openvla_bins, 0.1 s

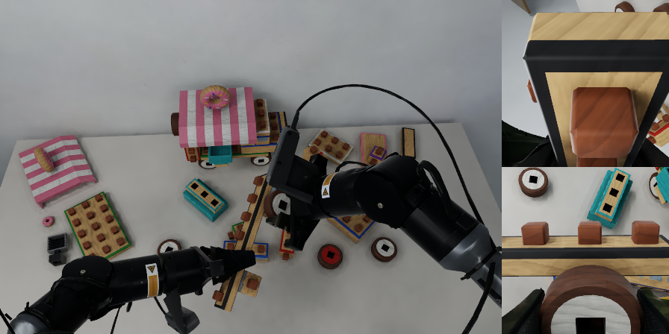R 46 62 606, -48 19 86, 32 -87 37, 51. L -14 145 592, 89 -6 45, -44 19 88, 31. Camera 800, 0 -54 -84

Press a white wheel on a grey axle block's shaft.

128 130 130 127 129 127 26 128 128 129 128 127 128 0
